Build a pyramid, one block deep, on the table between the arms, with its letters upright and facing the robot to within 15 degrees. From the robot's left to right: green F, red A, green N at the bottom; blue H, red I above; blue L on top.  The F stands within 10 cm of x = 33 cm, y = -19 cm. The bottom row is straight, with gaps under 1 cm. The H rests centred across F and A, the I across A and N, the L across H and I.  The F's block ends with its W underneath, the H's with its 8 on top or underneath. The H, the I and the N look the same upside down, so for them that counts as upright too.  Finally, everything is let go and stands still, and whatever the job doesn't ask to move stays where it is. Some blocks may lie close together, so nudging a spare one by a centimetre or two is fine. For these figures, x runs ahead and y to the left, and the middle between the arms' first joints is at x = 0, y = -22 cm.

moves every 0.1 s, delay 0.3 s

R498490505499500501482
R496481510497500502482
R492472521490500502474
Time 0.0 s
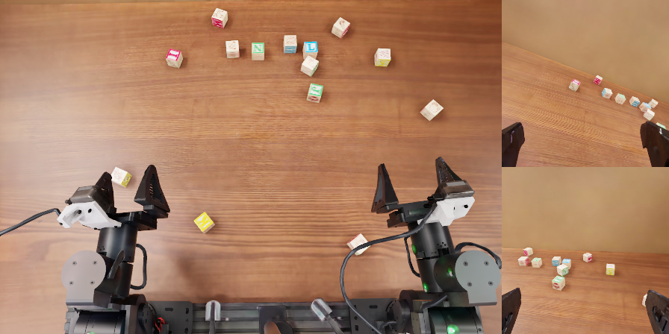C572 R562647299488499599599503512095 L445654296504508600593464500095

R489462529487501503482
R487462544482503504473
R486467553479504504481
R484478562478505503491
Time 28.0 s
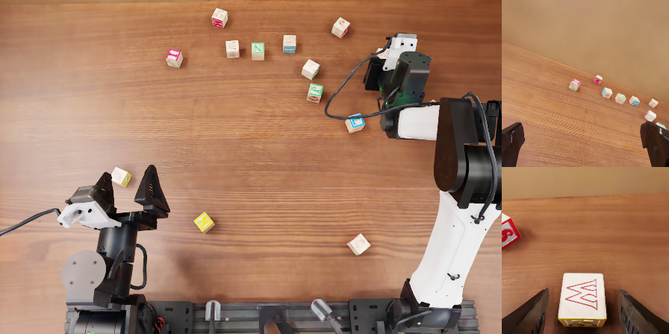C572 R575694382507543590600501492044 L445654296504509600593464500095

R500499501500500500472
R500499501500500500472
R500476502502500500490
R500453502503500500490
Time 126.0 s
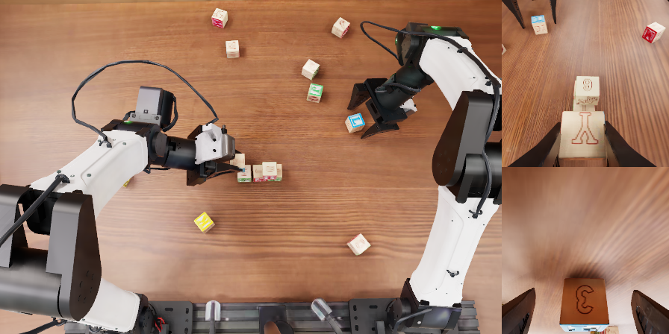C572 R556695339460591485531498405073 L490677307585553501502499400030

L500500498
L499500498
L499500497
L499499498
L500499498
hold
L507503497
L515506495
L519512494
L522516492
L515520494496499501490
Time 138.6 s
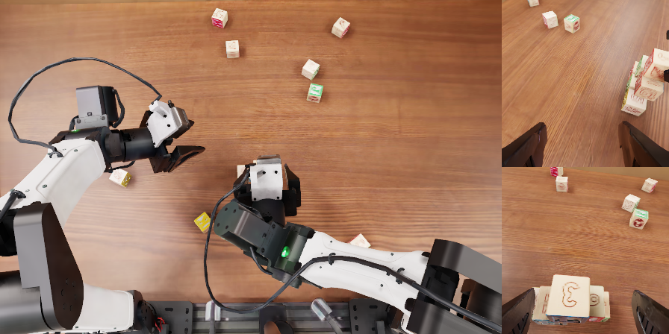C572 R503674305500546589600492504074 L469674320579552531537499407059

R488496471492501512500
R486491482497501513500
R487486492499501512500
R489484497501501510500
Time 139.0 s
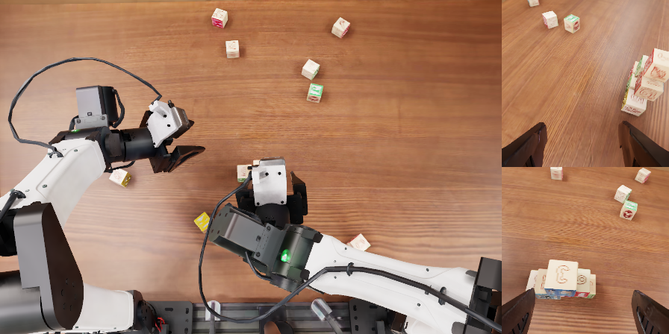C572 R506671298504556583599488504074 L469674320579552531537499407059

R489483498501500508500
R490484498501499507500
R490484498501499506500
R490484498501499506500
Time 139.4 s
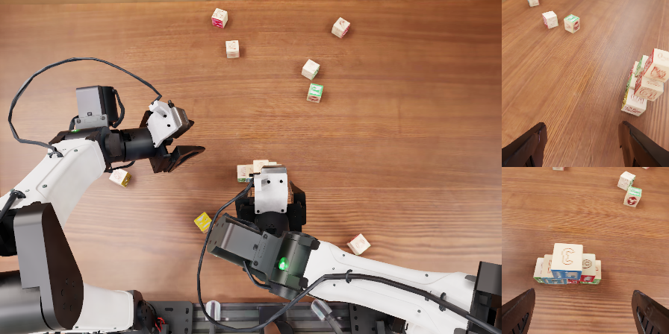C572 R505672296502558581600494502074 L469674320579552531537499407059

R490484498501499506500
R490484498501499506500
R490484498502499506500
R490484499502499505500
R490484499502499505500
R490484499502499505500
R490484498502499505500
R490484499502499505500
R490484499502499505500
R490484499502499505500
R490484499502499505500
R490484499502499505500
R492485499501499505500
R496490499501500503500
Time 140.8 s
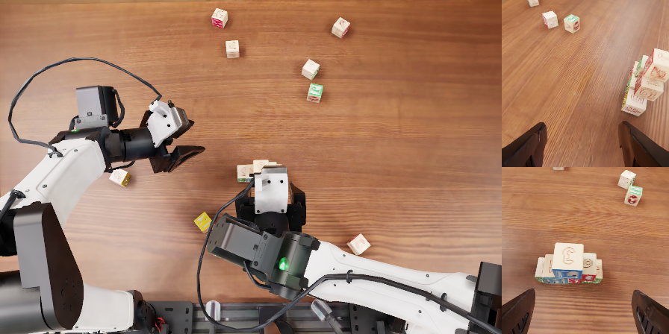C572 R504672295501559581600495502074 L469674320579552531537499407059

R498495499
hold
hold
hold
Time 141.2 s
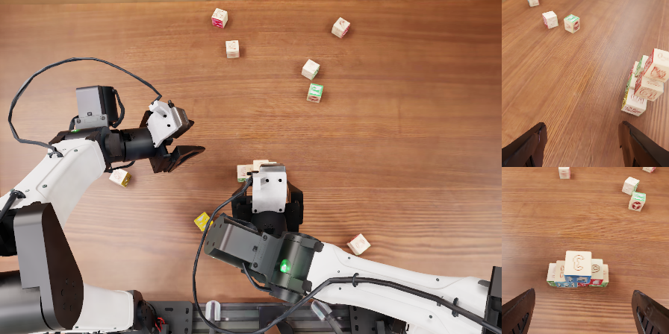C572 R502669295499558582600499503074 L469674320579552531537499407059

R498505507500500501491
R497511514500500501491
R498519520500500499495
R503531523498500494500
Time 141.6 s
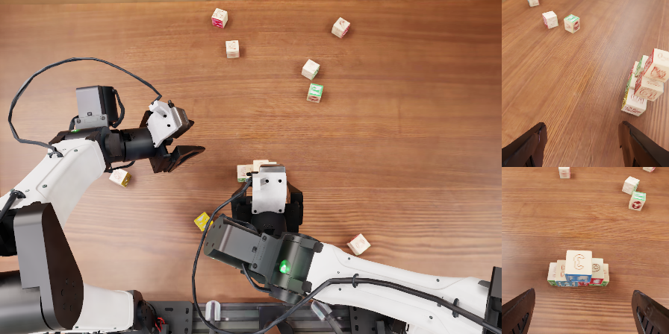C572 R502668295498557582600500502072 L469674320579552531537499407059

R506536520496499491500
R508536516496498491500
R507531512496498492500
R509530510496498492500
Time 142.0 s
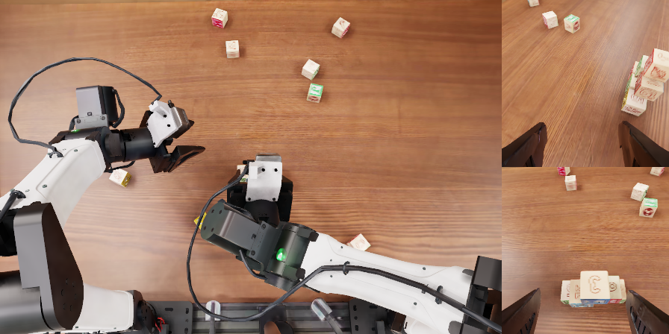C572 R498669302496554584600507501065 L469674320579552531537499407059

R510527505496498492500
R510523501496498492500
R510521499496498493500
R510521499496499493500
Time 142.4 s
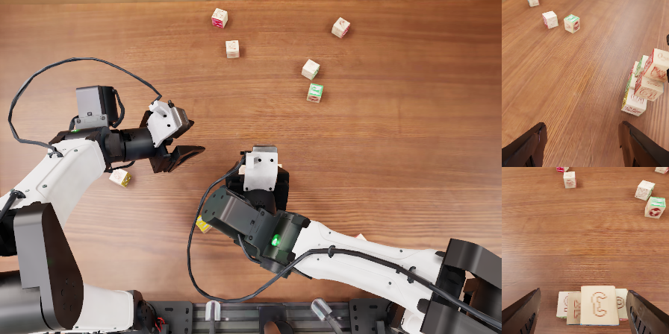C572 R497673307496554584600506501065 L469674320579552531537499407059

R510521499496499494500
R510521499497499494500
R511520499497499494500
R511520499496499493500
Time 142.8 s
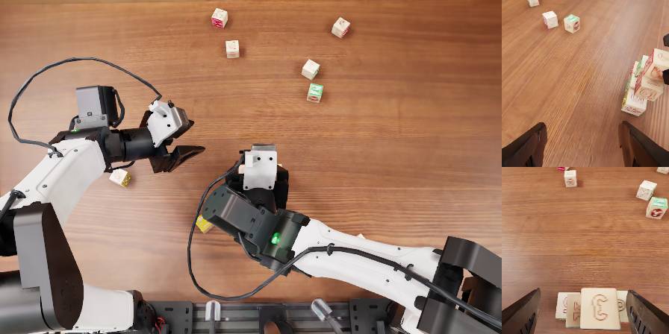C572 R497674307496555583600505502065 L469674320579552531537499407059

R511520499496500493500
R511520499496500494500
R511519499497500494500
R511519499497500494500
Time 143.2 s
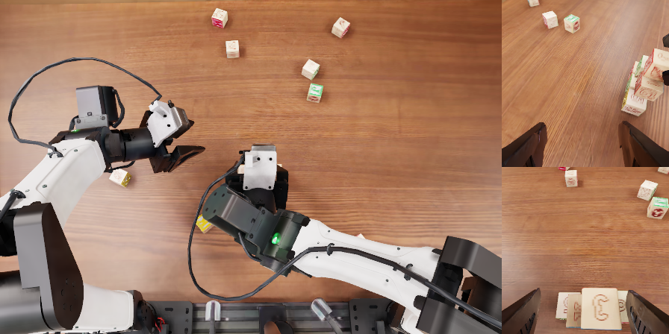C572 R497674307495555584600505502065 L469674320579552531537499407059

R511519499497500494500
R511519499497500494500
R511519499497500494500
R509516499497500495500
R505509500498499497500
R501504500
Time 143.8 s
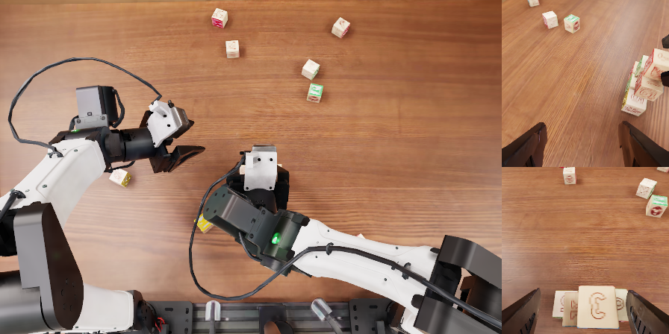C572 R498676307496556583600503502065 L469674320579552531537499407059

R501503500
R501502500
R501502500
R501502500
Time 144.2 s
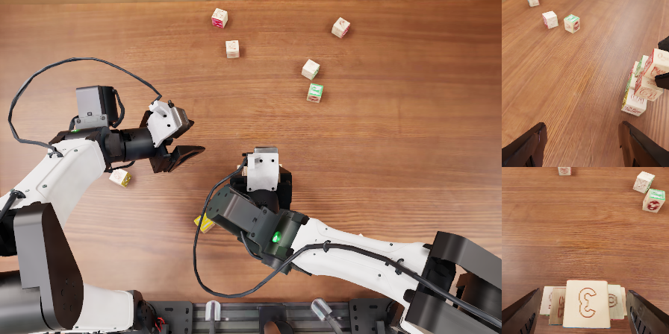C572 R500678307498557582600500502065 L469674320579552531537499407059

R501502500
R501502500
R501502500
R501502499500500500460
R500501499500500500460
R500501499500500500460
R500500500500500500470
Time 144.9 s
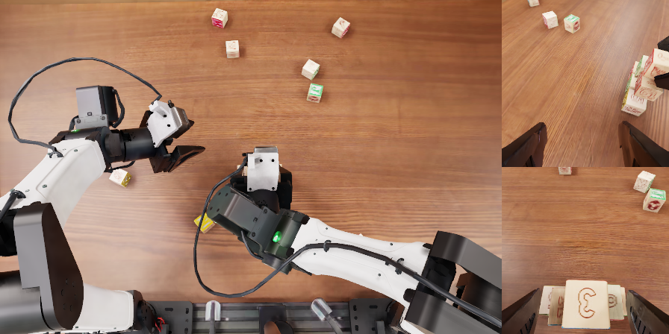C572 R500678307498557582600500503054 L469674320579552531537499407059

R500500500500500500471
R500501500500500500471
hold
hold
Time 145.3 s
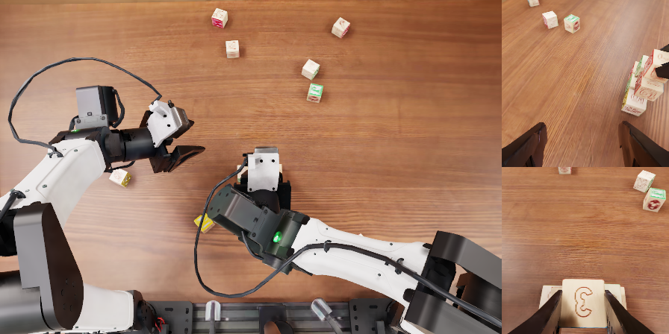C572 R500679307498557582600500503030 L469674320579552531537499407059

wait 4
R498481501501500501490
R496462502502500503490
R506452497501498503490 L511498493499502503508
R514446494503496505490 L521495486498504506508
R529459489503493506490 L528493482497508516514
R545481481502490504490 L529495481495510524510
R552503477500489500490 L527500486495512532514
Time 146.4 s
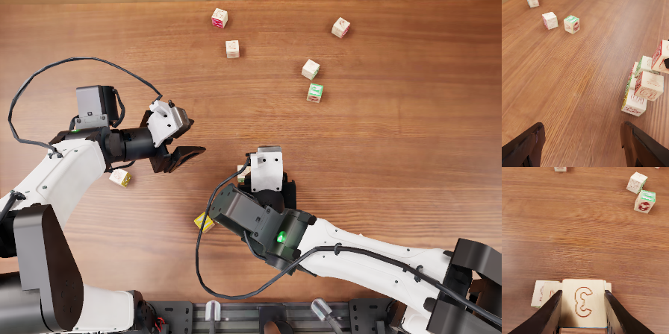C572 R503673305499559581600496504030 L471672320579553531536500407064

R548508476500488499490 L523503490496514538509
R538505480500489500490 L518508492497514539505
R531502483500490500490 L514514495497513539500
R522499486500492501490 L509526498497510533500
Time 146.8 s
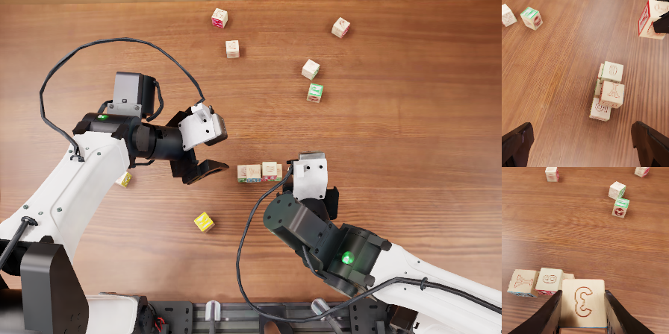C572 R520669299492557581599500510030 L483668311570571513521498402082

R518499488500494500490 L506532500498507527500
R508498492500496500490 L501534502499503519500
R502498496500497501490 L499532502498500513500
R499498498 L497524502498498509500
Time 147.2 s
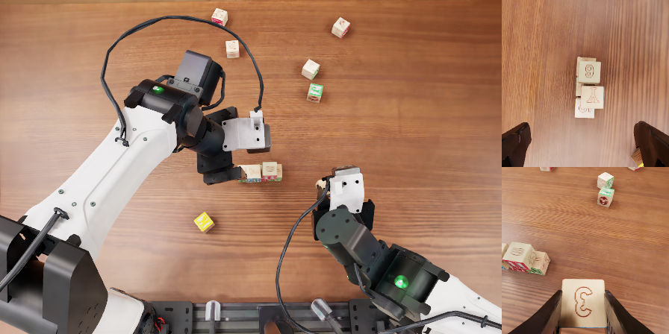C572 R532671294486557581599500517030 L491668308545590501503499400085

R499498498 L496518501498498506500
R499497498 L496515498498499505500
R499496499 L497514498497499505500
R499496499 L497514497497499505500
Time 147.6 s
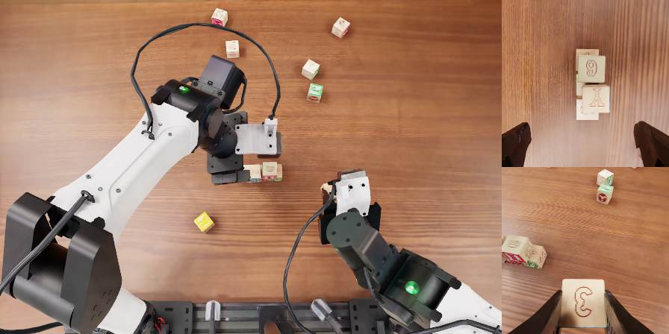C572 R533671293485558580598500519030 L492673309535593500501500400085

R499496499 L497514497497499504500
R500496499 L497514497497499504500
R500496499 L497514497497499504500
R500497499 L497514497497499504500
R500498499 L497514497497499504500
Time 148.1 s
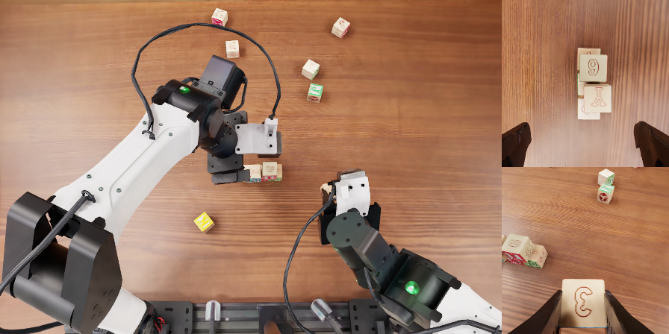C572 R533671293484558580598500519030 L492674309535594500501500400085

R500498499 L497514497497499504500
L497513497497499504500
L497510496498499503500
L498507497
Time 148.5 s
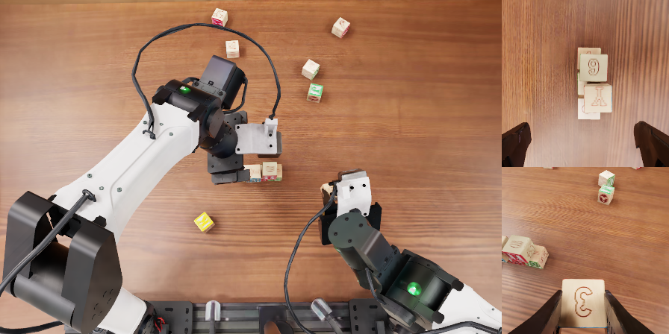C572 R533671293484558580598501520030 L492674309534594500501500400085

L498505497
L499503497
L499503497
L499503497
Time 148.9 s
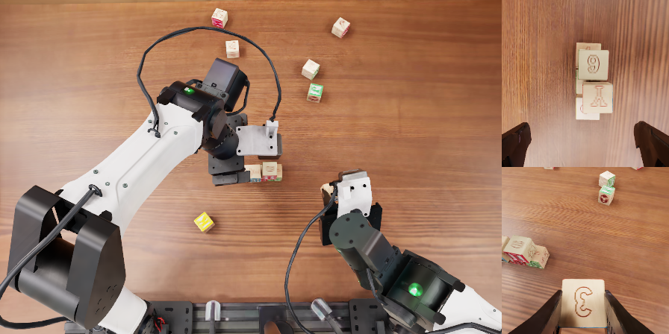C572 R533670292483557580598501520030 L492676309532595499502499400085

L499503498
L498503498
L499503498
L499503498
L499503498
L499503498
L499503498
L504513497
L509523496
L510528495
L508528495497500501500
L505522498
L505518499
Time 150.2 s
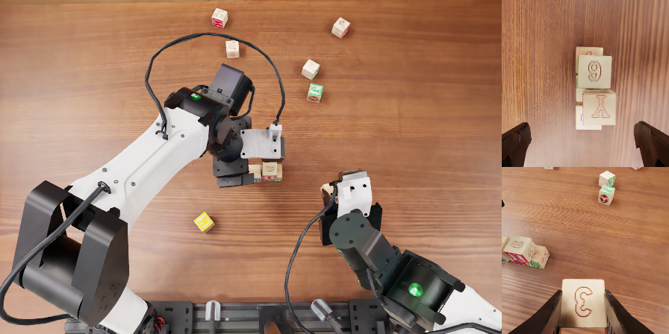C572 R533670292483557580598501520030 L494681309532595500501500400085

L503510499
L501505498
L499502499
hold
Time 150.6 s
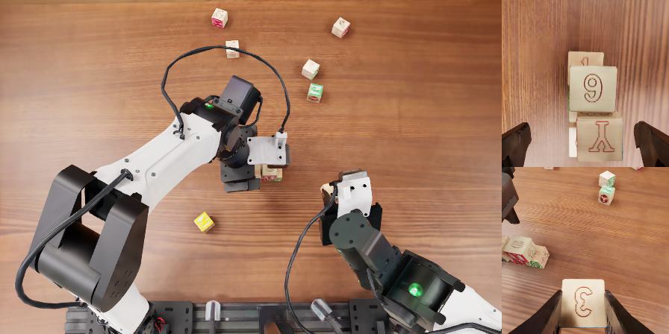C572 R533670292483557580598501520030 L496688308532595498501498400085

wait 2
L500501499500500500470
L500501500500500500470
L500500500500499500485
hold
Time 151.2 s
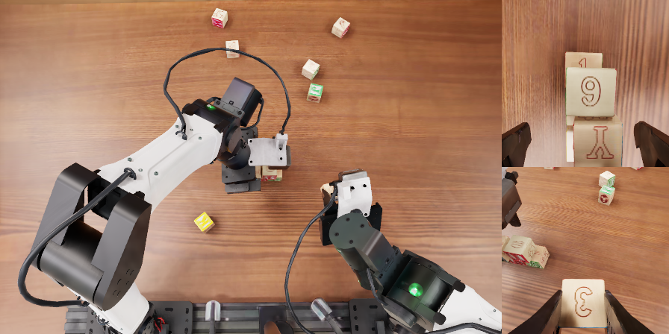C572 R533670292483557580598501520030 L497689308532595498501497400077

hold
hold
L500500500500500500484
L500500500500500500484
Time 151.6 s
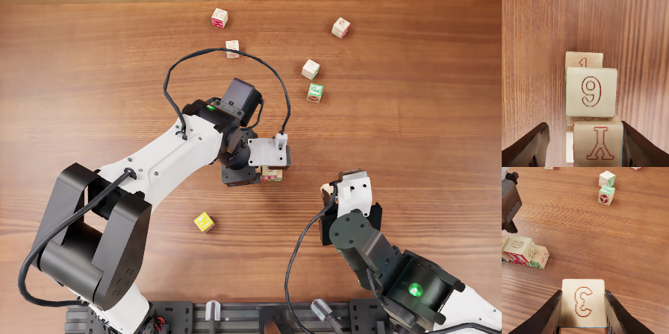C572 R533670292483557580598501520030 L496689308532595498502497400056

L500500500500501500492
hold
hold
hold
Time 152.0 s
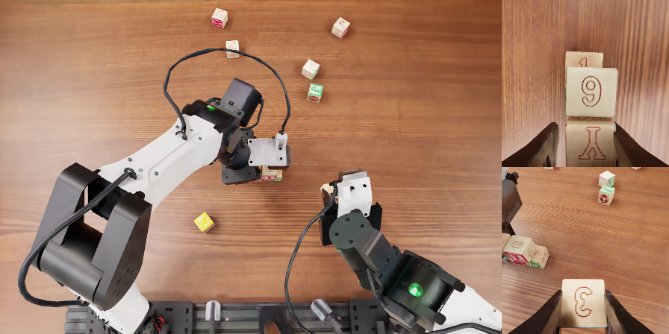C572 R533670292483557580598501520030 L496689308532595498502497400040

L500500500500500500483
L500500500500500500483
L500500500500500500491
L500500500500500500493
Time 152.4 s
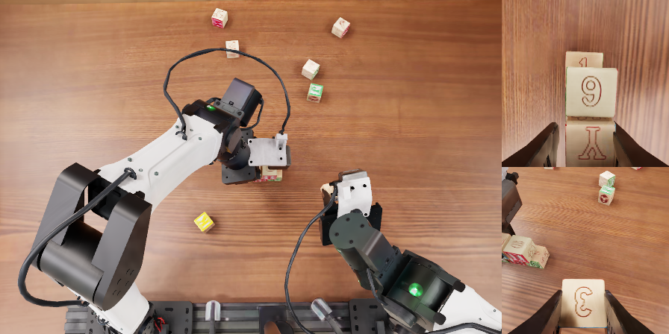C572 R533670292483557580598501520030 L496689308532595498502497400036

L500500500500500500493
L500500500500500500493
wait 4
L500500500500500500540
L500500500500500500540
L500499500500500500524
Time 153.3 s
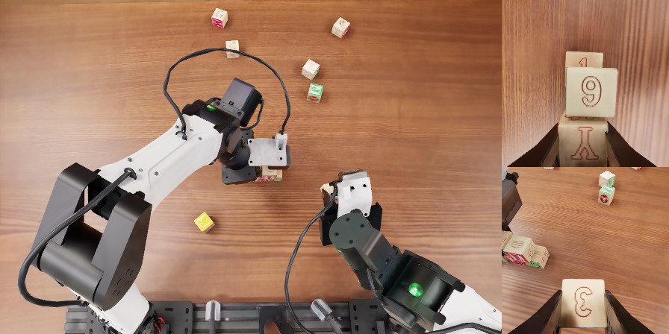C572 R533670292483557580598501520030 L496689308532595498502497400030

hold
hold
hold
hold
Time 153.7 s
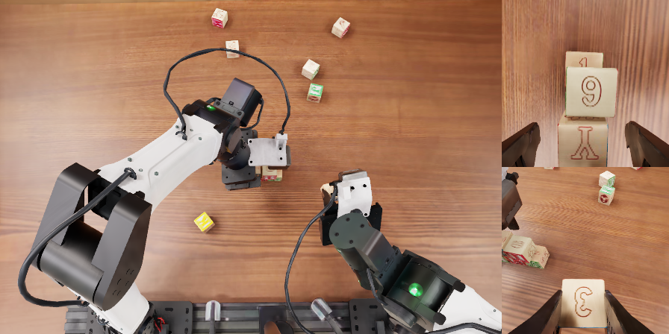C572 R533670292483557580598501520030 L496689308532595498502497400071

hold
L507499500
L515499500
L520499501
L522497505
L520494509
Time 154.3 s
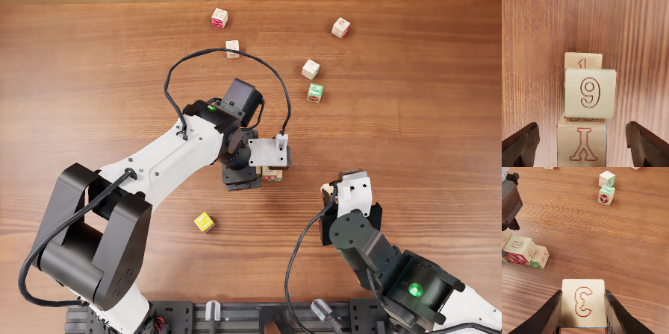C572 R533670292483557580598501520030 L497689307531595498502497400071

L518493509503498499500
L512494508
L508494508
L506494510
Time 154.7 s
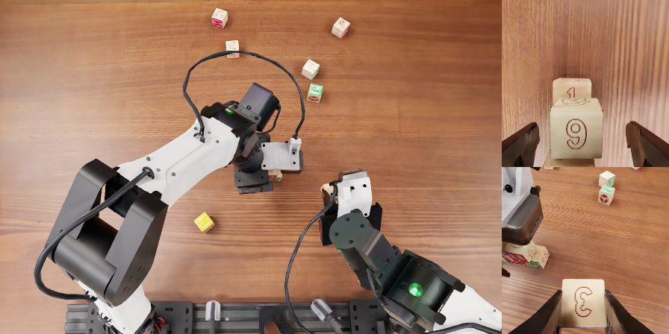C572 R533670292483557580598501520030 L503690306531595496501496400071

L505494510
L505494510
L505494509
L505494509
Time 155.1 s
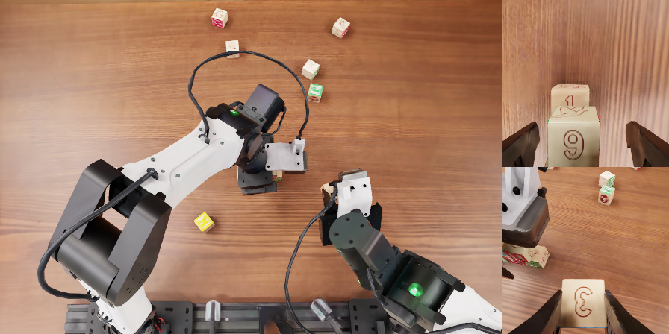C572 R533670292483557580598501520030 L504690305530595496501496400071

L505494509
L505494509
L505494509
L504495508
L503497505
L501499502
hold
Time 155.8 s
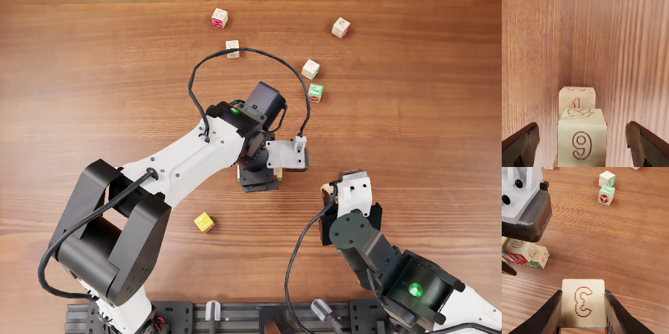C572 R533670292483557580598501520030 L505689307531595498502497400071

hold
L501500501500500500472
L501500501500500500472
L501500501500500500486
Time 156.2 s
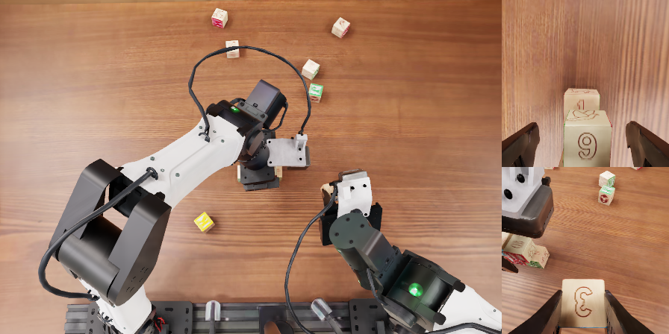C572 R533670292483557580598501520030 L505689308531595499502498400071

hold
hold
hold
L500500500500500500479
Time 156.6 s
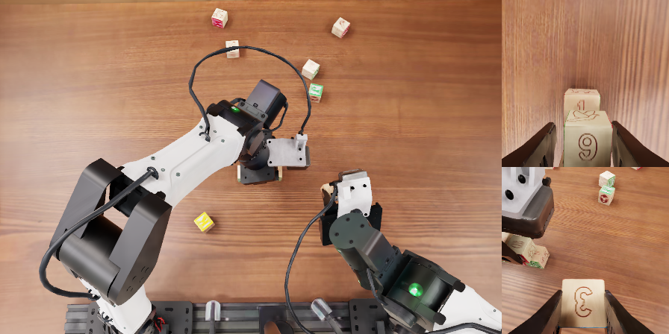C572 R533670292483557580598501520030 L505689308531595499502498400044

L500500500500500500479
L500500500500500500490
L500500499500500500493
L500500500500500500493
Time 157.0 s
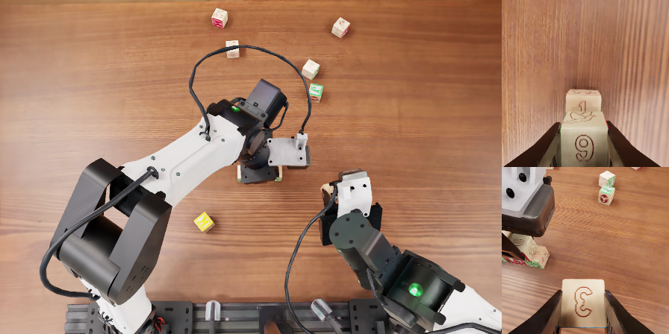C572 R533670292483557580598501520030 L505689308531595499502498400032

L500500500500500500493
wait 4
L500500500500500500533
L500500499500500500533
L500500499500500500518
hold
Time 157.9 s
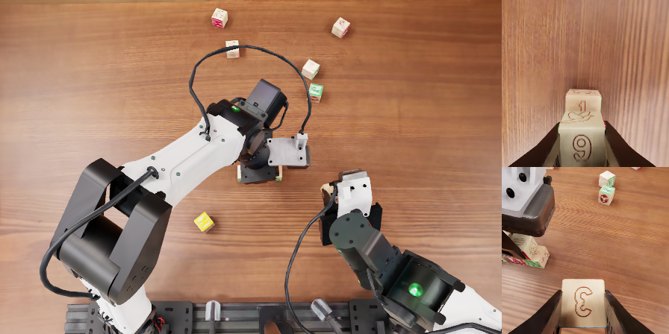C572 R533670292483557580598501520030 L505689308531595499502498400037

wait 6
L499484500501500500505
L499469500501500499505
L496452503502500497500
L493439507504500493500
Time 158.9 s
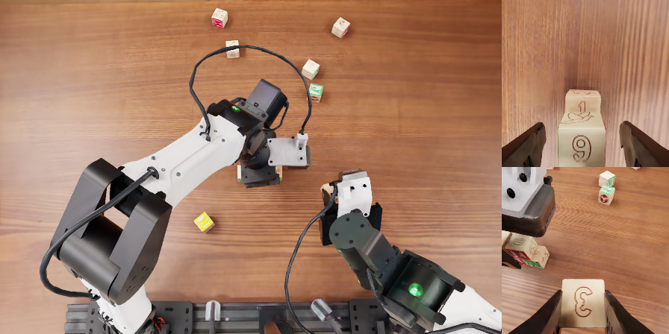C572 R533670292483557580598501520030 L505689308531595499502498400062

R485495501 L473448514505500485500
R471491502501501500490 L454465518504501478500
R459486502501504500490 L439485516501502477500
R456486501501508501490 L441499509500506477500
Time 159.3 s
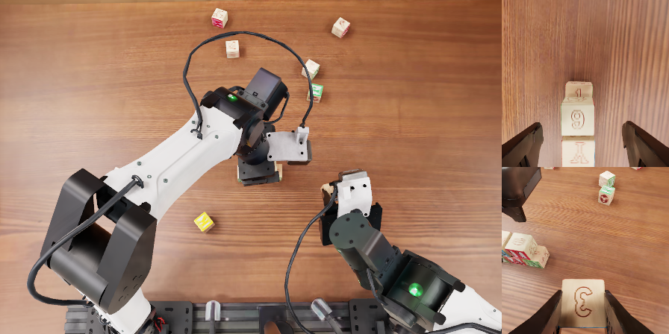C572 R533670293483557580598501520030 L504678308532595498503497400066

R453481501502513502490 L455499504501508479496
R450479502503515503490 L463498502502509481500
R454485503504516505490 L472500498500509486494
R461492504504516506490 L477500500501508489500
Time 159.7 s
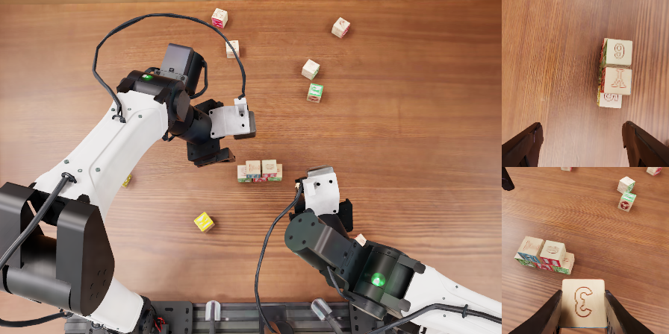C572 R519667292485560579598497521030 L483673317549587503509498400065

R477507502504513505490 L489495503503506492500
R487518501503510504490 L497492504504504494500
R496522500503507503490 L501493501502503495500
R498521499503504502490 L501494499501502496500
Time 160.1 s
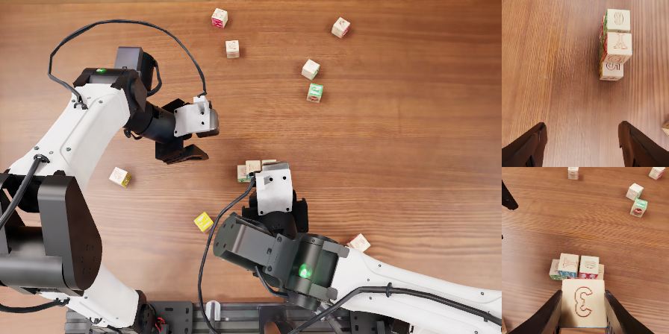C572 R503663293494560580599497510030 L472675317559581499505496400059

R502516498502502500490 L501495500501502496500
R507515496501502497490 L500495500500501496500
R508514496501501496490 L500495500500501496500
R507513496501501496490 L500496500500501496500
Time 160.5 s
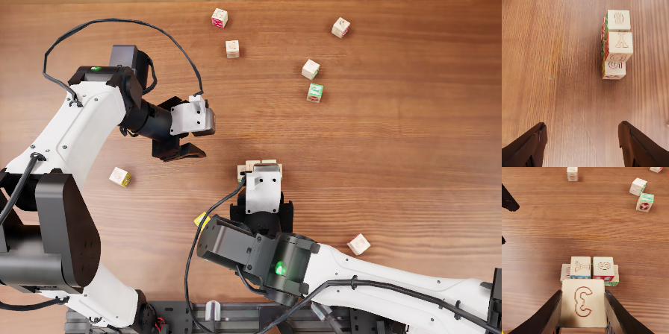C572 R499666294495558581600503504030 L471674318560580500502498400059

R507513496500501496490 L500496500500501496500
R507513496500501496490 L500496500500500496500
R507513495500501496490 L500496500500500496500
R507513495500501496490 L500496500500500496500
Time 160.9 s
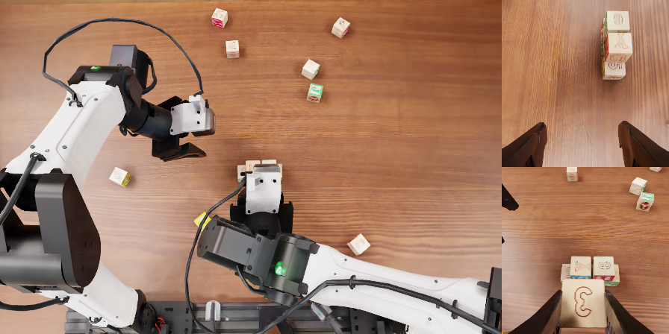C572 R499667295496558582600503503030 L471674318560580500502499400059

R507513496500501496490 L500496499499500497500
R507513496500501496490 L500496499499500497500
R507513495500501496490 L499496500500500497500
R507513495500501496490 L499496500500500497500
R507512496500501496490 L499496500500500497500
R507512495500500496490 L499496500500500497500
R507513495500500496490 L500496499499500497500
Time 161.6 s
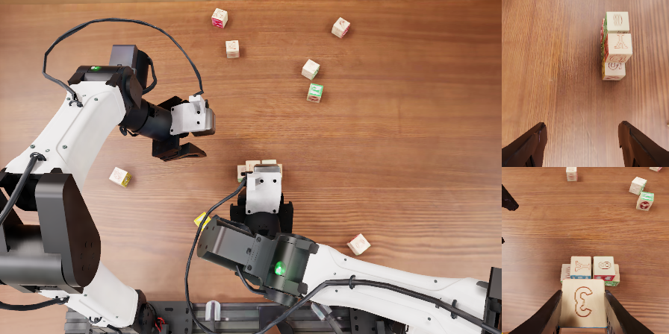C572 R499667295496558582600503503030 L472674318560580500501499400059

R507513495500500495490 L500497500500500497500
R507513495500500495490 L500498501
R507512495500500496490
R507513496500500496490
R507513495500500496490
